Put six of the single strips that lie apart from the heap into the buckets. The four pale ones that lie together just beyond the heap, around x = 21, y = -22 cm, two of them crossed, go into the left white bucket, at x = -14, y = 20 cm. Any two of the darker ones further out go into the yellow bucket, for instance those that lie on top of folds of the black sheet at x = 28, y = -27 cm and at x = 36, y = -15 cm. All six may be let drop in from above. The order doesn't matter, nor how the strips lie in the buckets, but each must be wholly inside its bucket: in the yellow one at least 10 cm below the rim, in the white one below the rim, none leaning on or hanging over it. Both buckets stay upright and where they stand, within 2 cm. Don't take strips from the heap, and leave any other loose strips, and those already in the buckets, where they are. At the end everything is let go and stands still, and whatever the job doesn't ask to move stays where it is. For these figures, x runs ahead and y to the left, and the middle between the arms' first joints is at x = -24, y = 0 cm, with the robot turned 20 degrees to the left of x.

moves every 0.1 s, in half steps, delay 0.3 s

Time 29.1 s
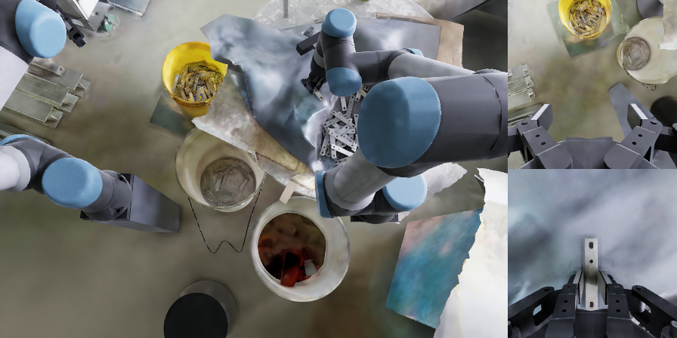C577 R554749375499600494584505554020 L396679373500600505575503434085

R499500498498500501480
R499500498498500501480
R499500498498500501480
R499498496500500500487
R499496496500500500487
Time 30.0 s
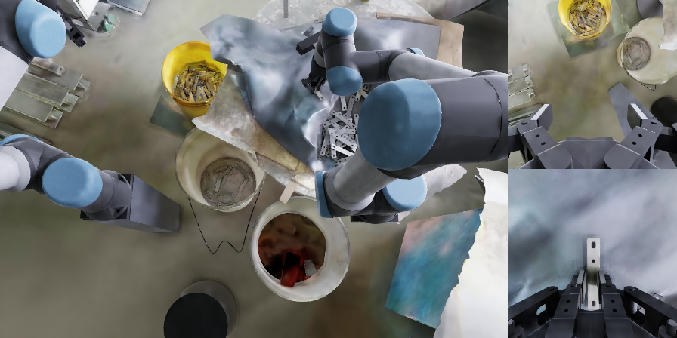C577 R554748375499600493584505554013 L396679373500600505575503434085

hold
hold
R501496502
R501494504
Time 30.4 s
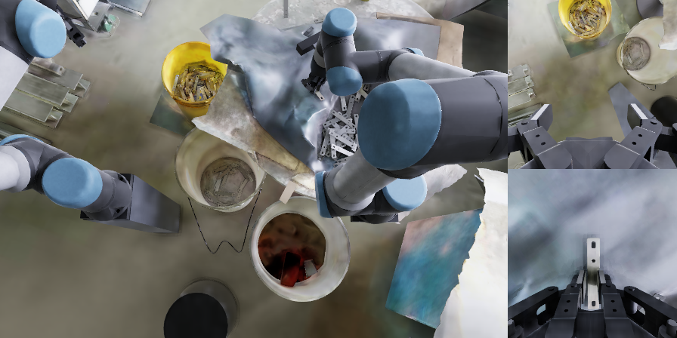C577 R554749375499600493584505554013 L396679373500600505575503434085

R501484504
R501474502
R501466502
R501464504
R499476504
R501474504
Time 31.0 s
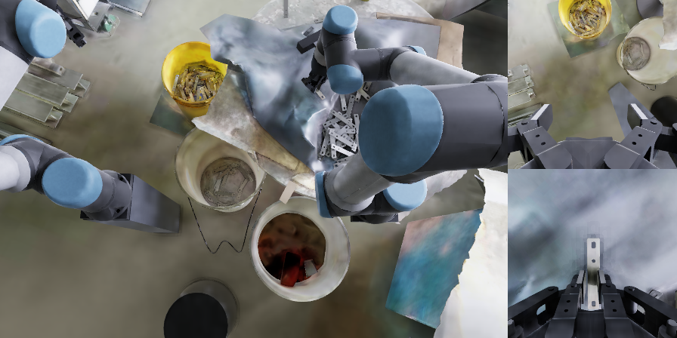C577 R554746375499600492584505554013 L396679373500600505575503434085

R501472504
R501474504
R499488504
R499498502
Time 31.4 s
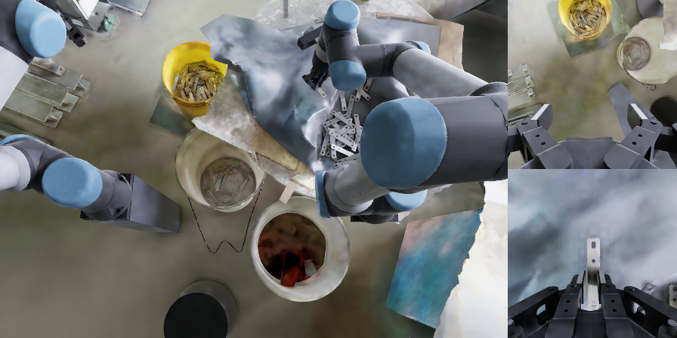C577 R554741375499600492584505554013 L396679373500600505575503434085

R499498502
R501498502
R501498502
hold
R488496501500498500490
R460494496502490499490
R416492488502480499490
R372490472504470499490
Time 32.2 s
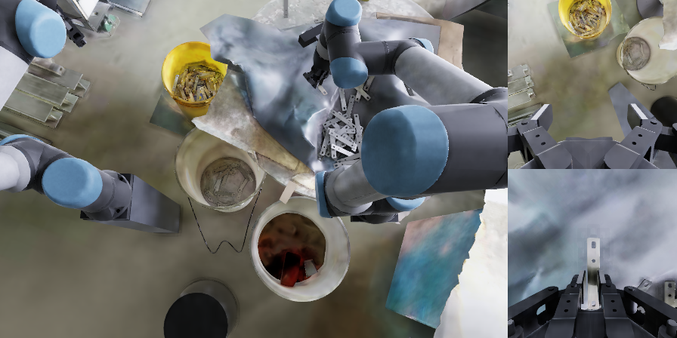C577 R554739375499600493584505554013 L396679373500600505575503434085

R337488455504464499490
R314486432504458499490
R303486406504456501490
R302488380504454501490
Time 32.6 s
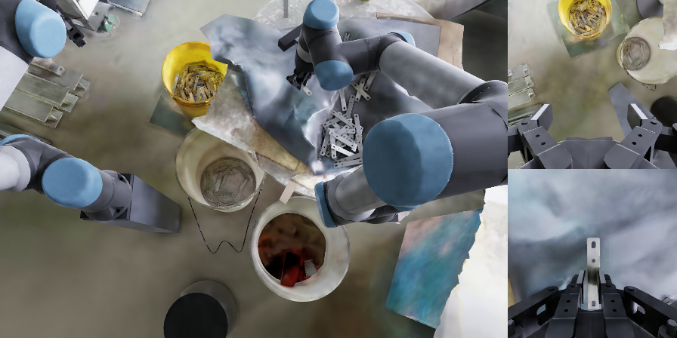C577 R537737372500600494576504565013 L396679373500600505575503434085

R315490361504456501490
R336490354504460501490
R367492360504466501490
R402496382502474501490
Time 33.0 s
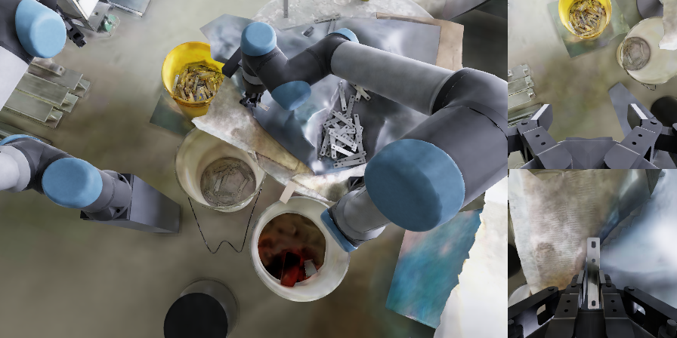C577 R502735354501600497555502583013 L396679373500600505575503434085

R441498421502482499490
R476500463500492500490
R494500491
hold
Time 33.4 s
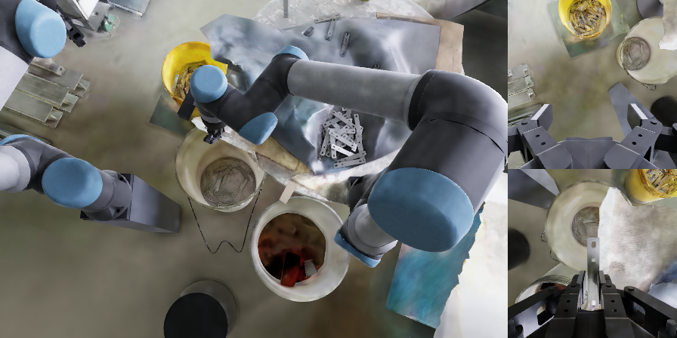C577 R479733331500600500537500593013 L396679373500600505575503434085

hold
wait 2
R500500500500500500514
R500500500500500500506
R500500500500500500506
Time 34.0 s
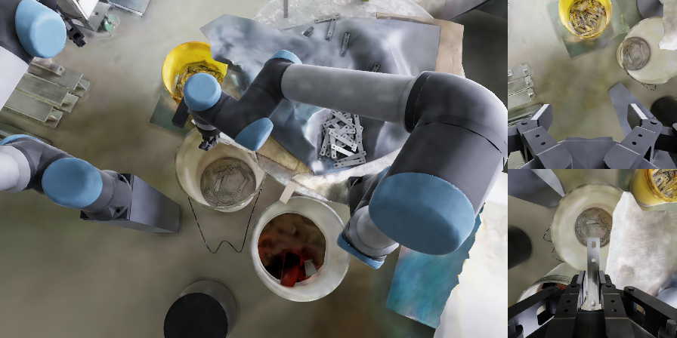C577 R477733328500600500535500594013 L396679373500600505575503434085

hold
hold
hold
hold
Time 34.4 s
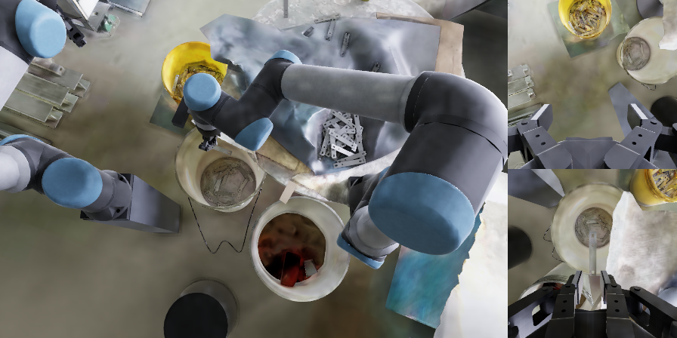C577 R477733328500600500535500594021 L396679373500600505575503434085

hold
hold
hold
hold
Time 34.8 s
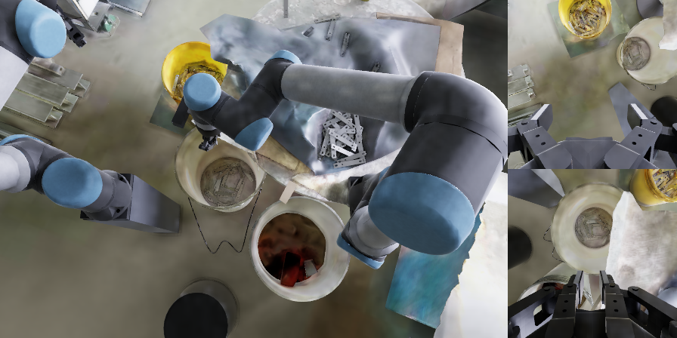C577 R477733328500600500535500594019 L396679373500600505575503434085

R506500507
R519500524501506502500
R538502550499514502500
R562504575499522504500
R585506593500526506500
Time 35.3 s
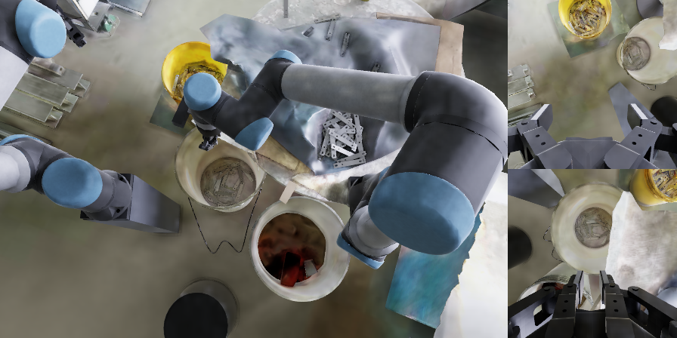C577 R478733328500600500535500594019 L396679373500600505575503434085

R607508604502530508500
R625510609503536510500
R643512606503540510500
R657514598503544510500
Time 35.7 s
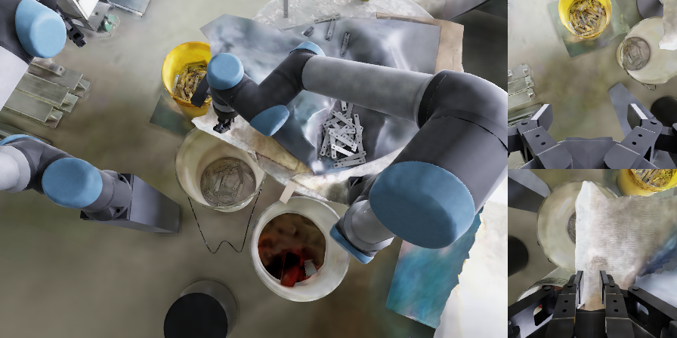C577 R490734342497600500547502588019 L396679373500600505575503434085

R666516586503544510500
R668518571505546509500
R670520553506546509500
R665520536508546508500
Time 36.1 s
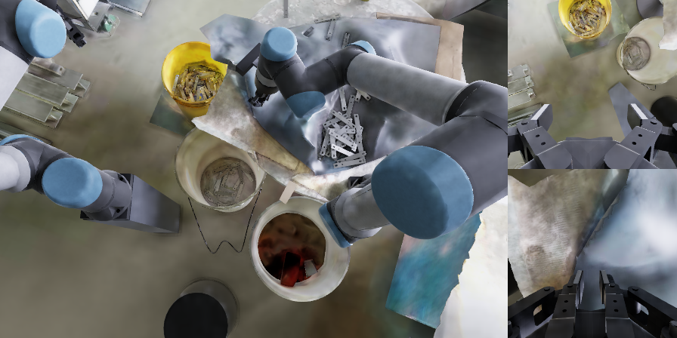C577 R516737361492600503568504573019 L396679373500600505575503434085

R657520522508544508500
R643520509508542506500
R628520499507538504500
R609520491509534502500
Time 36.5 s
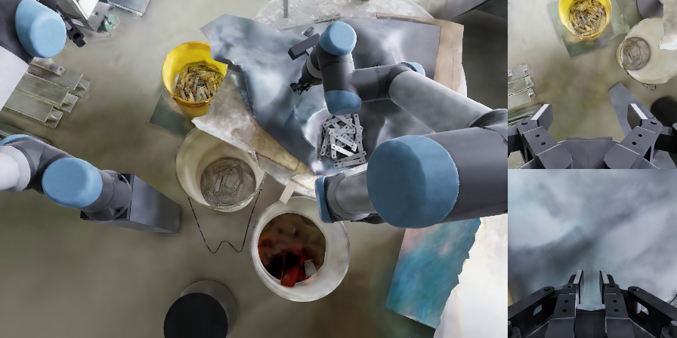C577 R546740370488599509586506551019 L396679373500600505575503434085

R590518488509530502500
R571514487507526502500
R553510488504518501500
R531506492502510501500
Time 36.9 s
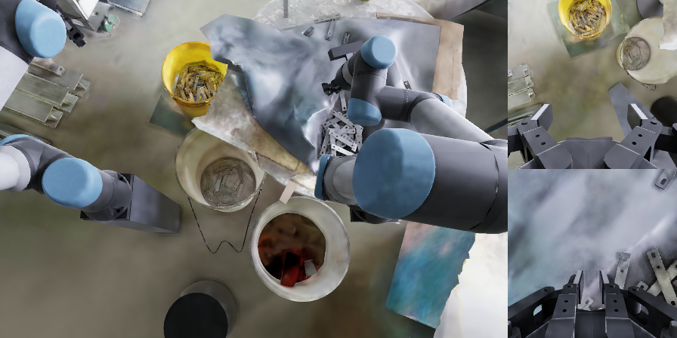C577 R569744370489598517595506530019 L396679373500600505575503434085

R514504496
hold
hold
hold
